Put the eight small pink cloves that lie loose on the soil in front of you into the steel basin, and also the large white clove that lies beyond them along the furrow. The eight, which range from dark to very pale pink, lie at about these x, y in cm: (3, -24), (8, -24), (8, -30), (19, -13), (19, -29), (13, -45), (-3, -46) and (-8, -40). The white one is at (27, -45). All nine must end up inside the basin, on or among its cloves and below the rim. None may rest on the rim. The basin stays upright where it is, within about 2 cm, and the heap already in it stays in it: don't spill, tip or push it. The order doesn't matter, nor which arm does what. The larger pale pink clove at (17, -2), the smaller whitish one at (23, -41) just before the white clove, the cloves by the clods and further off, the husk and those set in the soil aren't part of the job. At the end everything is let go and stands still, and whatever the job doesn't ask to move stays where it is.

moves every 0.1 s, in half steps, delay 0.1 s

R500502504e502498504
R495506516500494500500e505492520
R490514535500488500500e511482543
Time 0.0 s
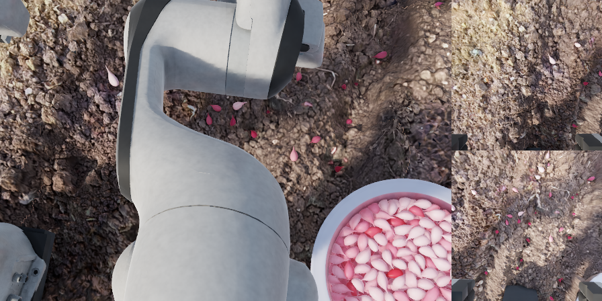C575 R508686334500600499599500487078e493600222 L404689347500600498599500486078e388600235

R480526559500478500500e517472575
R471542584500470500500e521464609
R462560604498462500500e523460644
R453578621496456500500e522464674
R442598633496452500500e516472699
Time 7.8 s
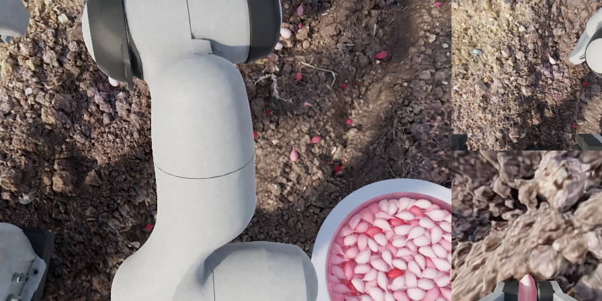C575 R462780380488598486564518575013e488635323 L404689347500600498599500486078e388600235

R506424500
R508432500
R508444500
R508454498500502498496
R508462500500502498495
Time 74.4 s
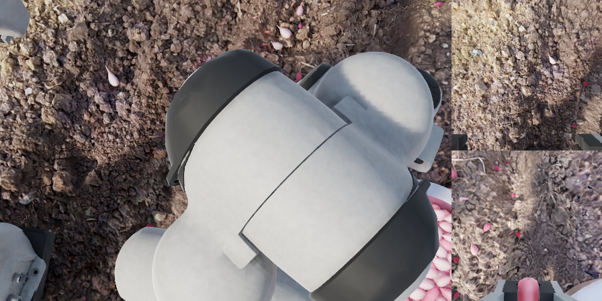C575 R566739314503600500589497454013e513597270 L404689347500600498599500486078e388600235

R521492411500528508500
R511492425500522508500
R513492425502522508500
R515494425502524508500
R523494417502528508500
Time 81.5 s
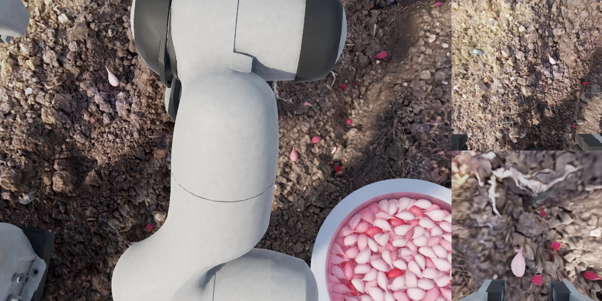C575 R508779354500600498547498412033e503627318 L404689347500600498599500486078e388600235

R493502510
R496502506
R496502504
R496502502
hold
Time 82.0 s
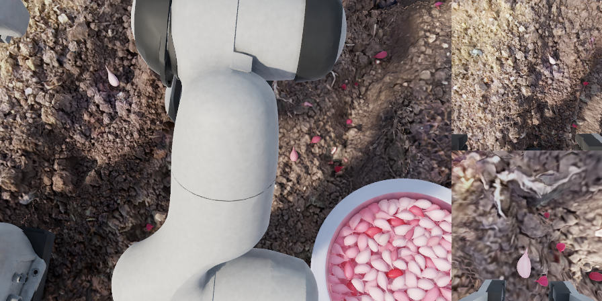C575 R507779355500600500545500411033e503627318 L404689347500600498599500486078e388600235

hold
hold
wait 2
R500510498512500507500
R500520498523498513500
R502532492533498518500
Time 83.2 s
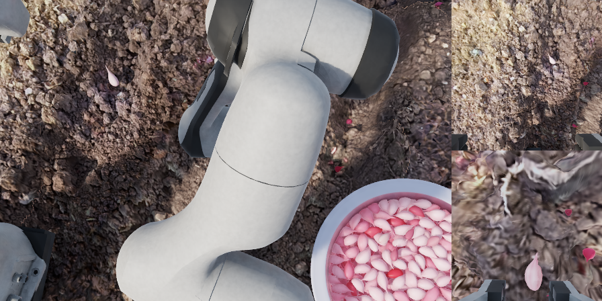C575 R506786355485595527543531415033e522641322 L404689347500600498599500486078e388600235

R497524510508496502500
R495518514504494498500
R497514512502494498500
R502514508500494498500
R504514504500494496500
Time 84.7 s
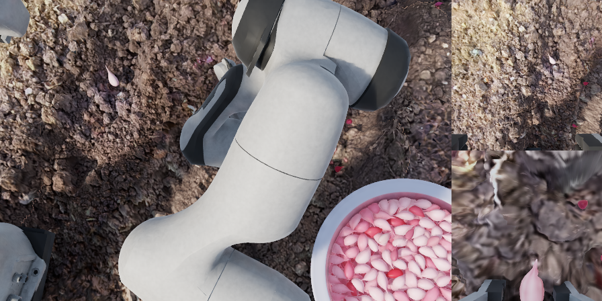C575 R505793356483594530543535417033e528651324 L404689347500600498599500486078e388600235

R506504498
R504502498
hold
hold
hold
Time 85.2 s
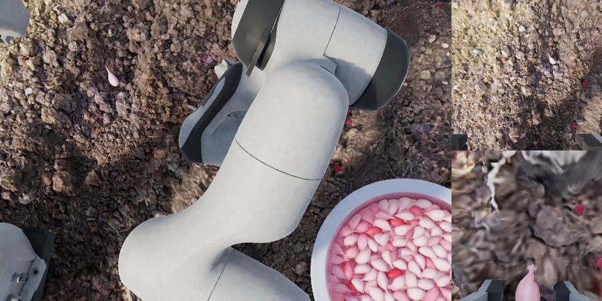C575 R506793356484594530545534417033e528651324 L404689347500600498599500486078e388600235

hold
R500500500500500500495
R500500500500500500495
R500500500500500500494
R500500500500500500494
R500500500500500500495
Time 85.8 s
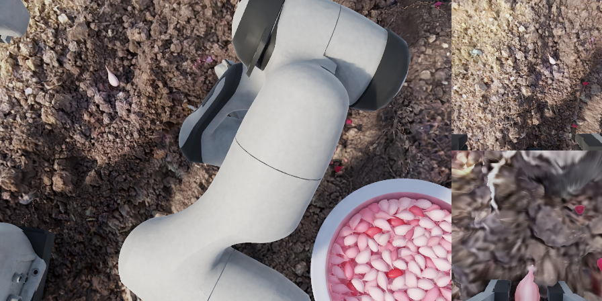C575 R506793356484594530545534417015e528651324 L404689347500600498599500486078e388600235

R500500500500500500495
R500500500500500500494
R500500500500500500495
R500500500500500500495
R500500500500500500495
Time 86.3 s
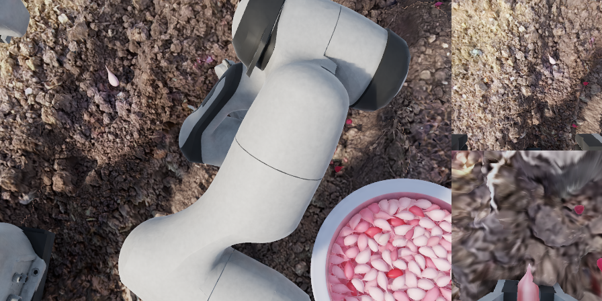C575 R506793356484594530545534417014e528651324 L404689347500600498599500486078e388600235

R500500500500500500495
R502484498490500495507
R502468496483500491500
R521442479467500484500
R540416462457498477500
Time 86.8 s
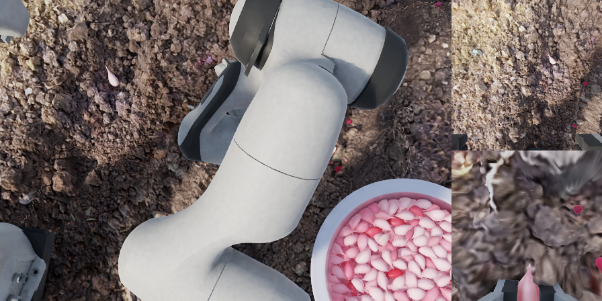C575 R506793356486596525545529415014e525646323 L404689347500600498599500486078e388600235

R568392438454498473500
R589378413452500471500
R573398422465502480500
R569400418479498487500
R568404410488494495500
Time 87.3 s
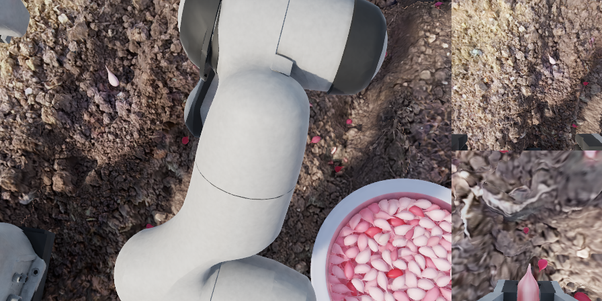C575 R518780349498600504548505412014e515629317 L404689347500600498599500486078e388600235

R580402397492492498500
R591396389494490500500
R593390387494488500500
R591386387496488500500
R583386389496488498500
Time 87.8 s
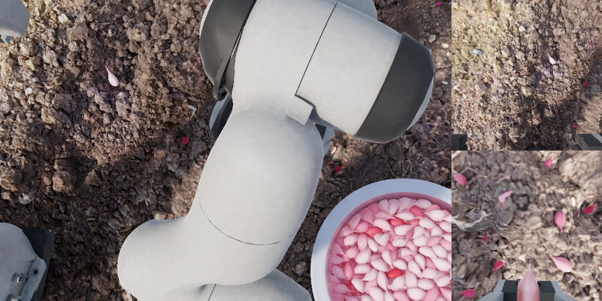C575 R536765333499600501553502415014e521614299 L404689347500600498599500486078e388600235

R577386388496486498500
R571388390496486500500
R567388390496486500500
R560402395496488498500
R552414401496490498500
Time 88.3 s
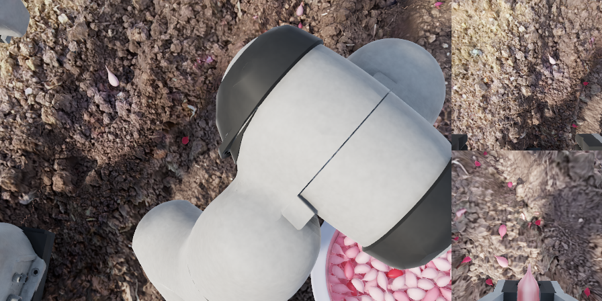C575 R552751318499600502559502419014e522602278 L404689347500600498599500486078e388600235

R542426408496490498500
R537444412496492500500
R539456414496492500500
R544466410496492500500
R548476407498492502500
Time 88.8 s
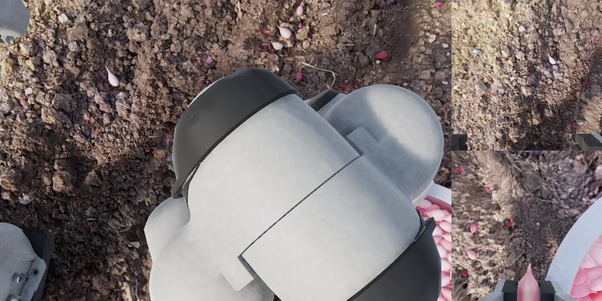C575 R564740302501600501564500423014e514596265 L404689347500600498599500486078e388600235

R548484407498494502500
R548488409498494502500
R530490436
R534496440498494504500
R538502438498494504500
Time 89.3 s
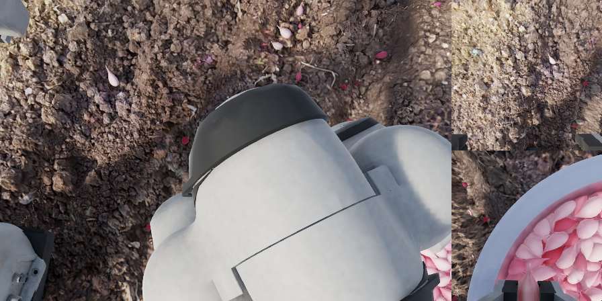C575 R574739288502600501567500426014e515596261 L404689347500600498599500486078e388600235

R546508429498492504500
R551526423498494504500
R551542423498494504500
R551554427498494504500
R541554444
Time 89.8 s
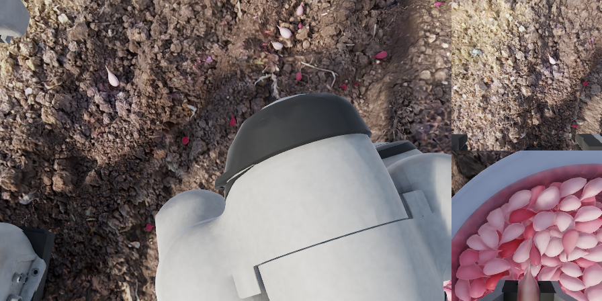C575 R582742275501600501570500429014e521598260 L404689347500600498599500486078e388600235

R533550458
R522536475498498502526
R513522489498500500526
R506508496500500500516
R504498496
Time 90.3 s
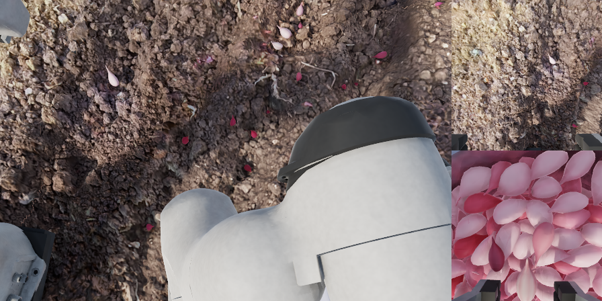C575 R586749270500600500571500430040e530601260 L404689347500600498599500486078e388600235

R500482502
R498468508
R486452531
R475438555
R463428574
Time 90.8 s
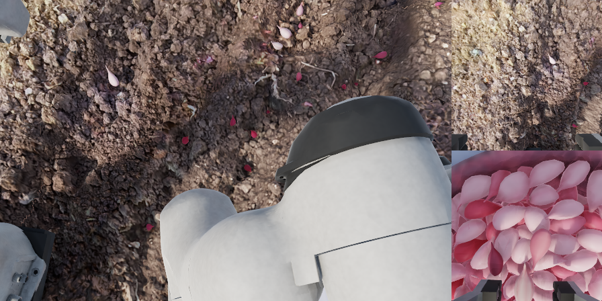C575 R587747271501600501572500430039e529601260 L404689347500600498599500486078e388600235

R455424583
R454432569
R455442553
R462460526
R470474506496504502500
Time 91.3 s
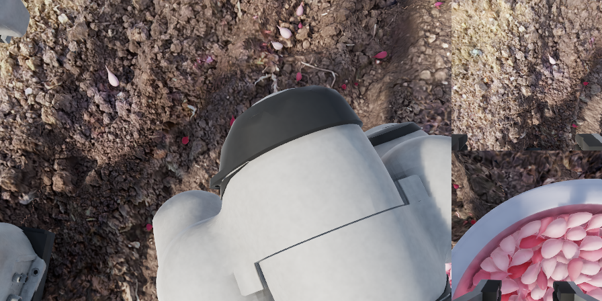C575 R584737286501600502572501431039e518597261 L404689347500600498599500486078e388600235

R474484496496504502500
R476488493496504502500
R478488493
R478488493
R482488495
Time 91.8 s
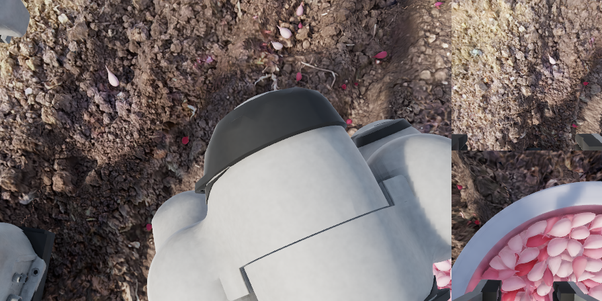C575 R582736286500600501572500430039e515596260 L404689347500600498599500486078e388600235

R488490495
R494494498
hold
hold
hold
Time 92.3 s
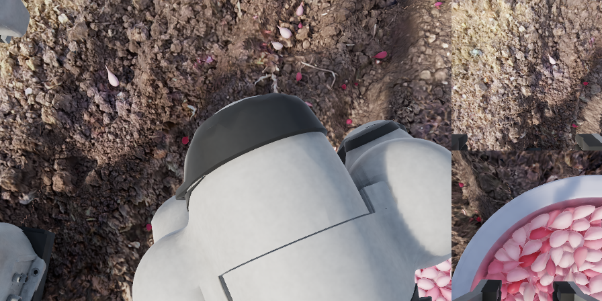C575 R580734286500600500571500430039e512595259 L404689347500600498599500486078e388600235

R502504500
R502504500
R502504500
R502504500
R502504500
R502504500
R502504500
R508504508500496502500e512502507
R518508533500488502500e525506516
R534512570500472500500e546514533
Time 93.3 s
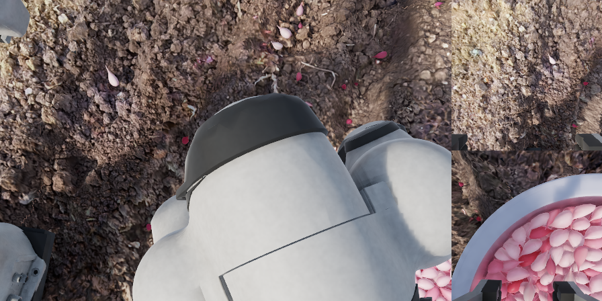C575 R580735286500600500572500430039e514596261 L404689347500600498599500486078e388600235

R549522619500456500500e571526556
R558536670500440502500e593540584
R555556714500428502500e607560615
R543578749498418504500e610580643
R531570684498440504500e585568615
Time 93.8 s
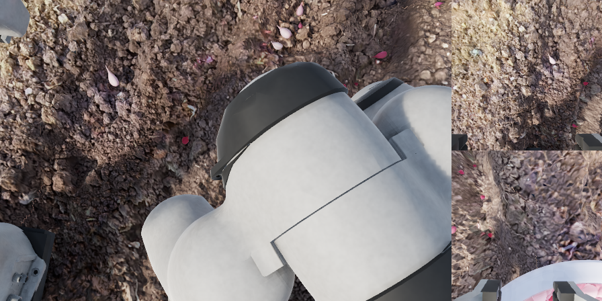C575 R586738315502600501592499460039e523601272 L404689347500600498599500486078e388600235

R514586701498434504500e576586631
R490602724498424502500e559604648
R456618764498410502500e540628671
R461598708498434502500e526606636
R431614712498430502500e505622641
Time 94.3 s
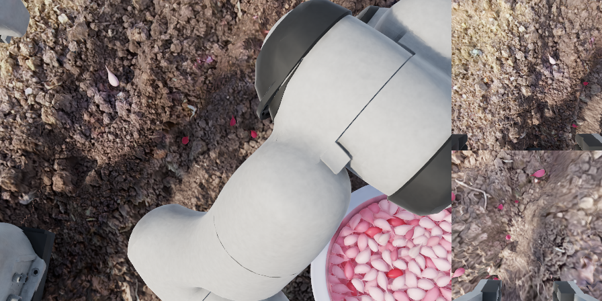C575 R579753357501600500600499506039e531616296 L404689347500600498599500486078e388600235

R407624709500426502500e488634640
R377636717500418500500e465650640
R404606662500440500500e470620604
R389610650500442500500e458624596
R388606631500442500500e453622581
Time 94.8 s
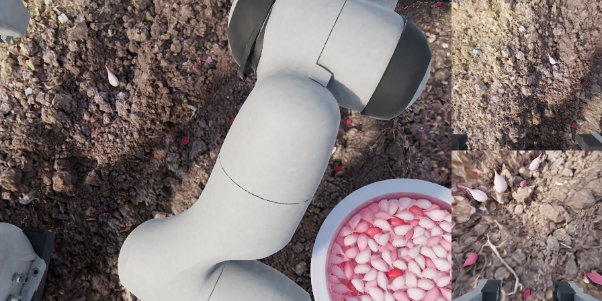C575 R555773389500600500588500547039e525636318 L404689347500600498599500486078e388600235

R386602621500442500500e450618571
R394592604500450502500e450608559
R423570575502464502500e463584542
R465542548502480502500e483556523
R500518528502492502500
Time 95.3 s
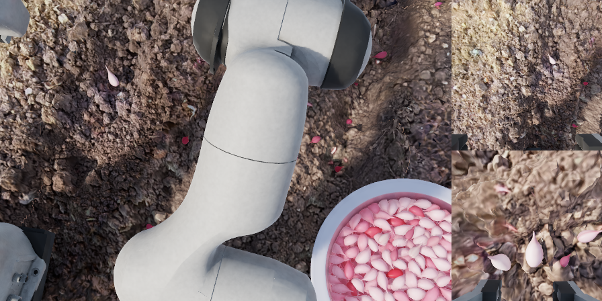C575 R536787403501600499572500569039e517651328 L404689347500600498599500486078e388600235

R517504519
R515498515
R507498512
R501500510
R500502508
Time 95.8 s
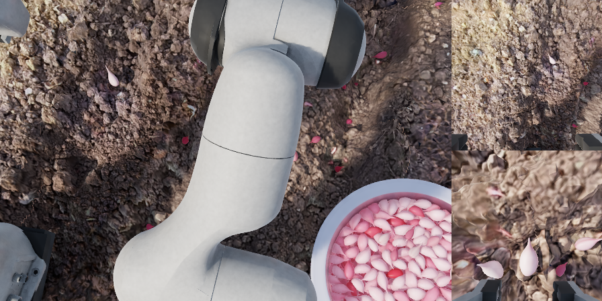C575 R537788406502600499570499571039e516654329 L404689347500600498599500486078e388600235

R498504506
R498504504
R496502504
R496500502
hold
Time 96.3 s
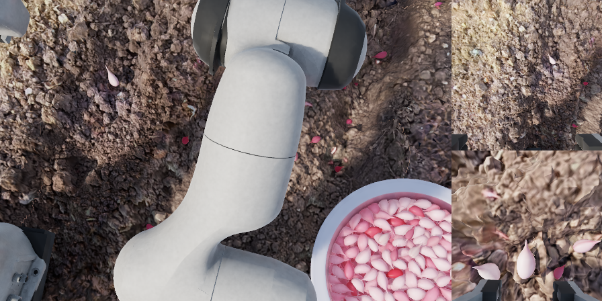C575 R537789406500600500570500571039e516655329 L404689347500600498599500486078e388600235

hold
hold
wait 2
R500512504498514502500
R502524508496528504500
R502536508496540506500
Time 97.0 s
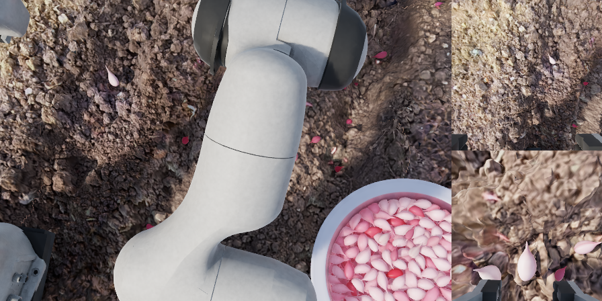C575 R537789406498600499573502568039e517656329 L404689347500600498599500486078e388600235

R502546508494546508500
R502552506494548508500
R502550506494546506500
R502538508496536504500
R502530508498524502500
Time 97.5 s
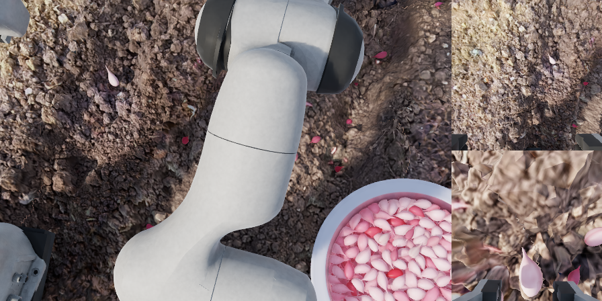C575 R536797406492600496588509547039e517662331 L404689347500600498599500486078e388600235

R502524508500514500500
R502520506500508498500
R502518504500506498500
R502516504
R502516504
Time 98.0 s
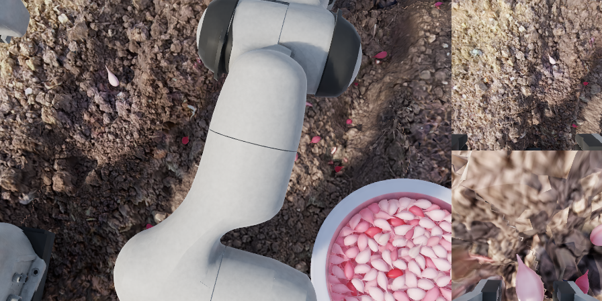C575 R536800407491600496590510543039e517665331 L404689347500600498599500486078e388600235

R502514502
R500516500
R500518498
R500522494
R500522494
R500522494
R500522494
R500522494
R500522494
R500522494
R500522494
R500522494
R500522494
R500522494
R500522494
R500522494
R500522494
R502498498
R502476500
R502476500505504488500
R502476500509504481500
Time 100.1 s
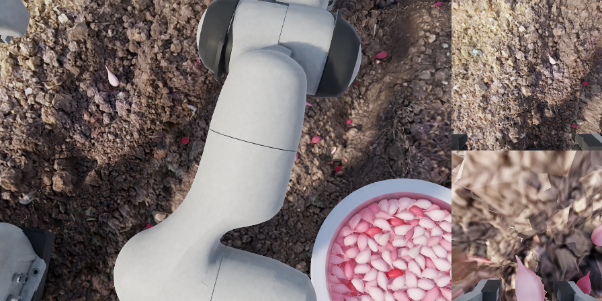C575 R536800407491600496590510542039e517666331 L404689347500600498599500486078e388600235

R502482498507502480500
R500488492505500482500
R503490490503500486500
R507492490503500488500
R508494492501500490500
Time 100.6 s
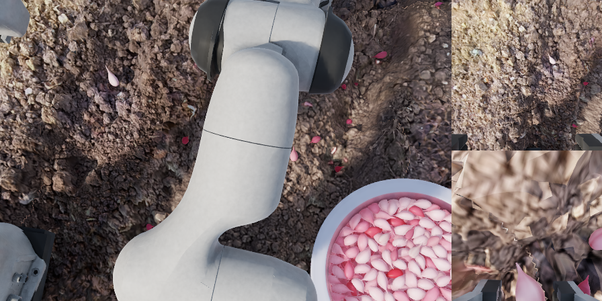C575 R536801408496600499591504541039e515666332 L404689347500600498599500486078e388600235

R508496492501500490500
R508498492501500490500
R508502492501500490500
R509504491501500490500
R507508488501500490500
R507510488501500490500
R507512486501500490500
R507512486501500490500
R507512486501500490500
R507512486501500490500
R507512486501500490500
R507512486500500492500
R507512486500500492500
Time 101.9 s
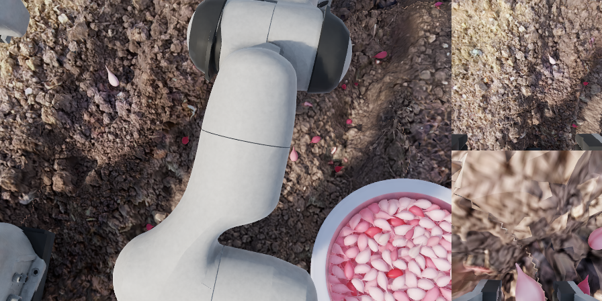C575 R536801408497600500591503541039e514666332 L404689347500600498599500486078e388600235

R507512486500500494500
R507512486500498494500
R507512486500498494500
R507512486500498494500
R507512486498498494500
R507512486498498494500
R507512486498498494500
R504492494498498494500
R500472500498498494500
R504472496498498494500
R509472491498498494500
R509476491
R509482491
R504484492
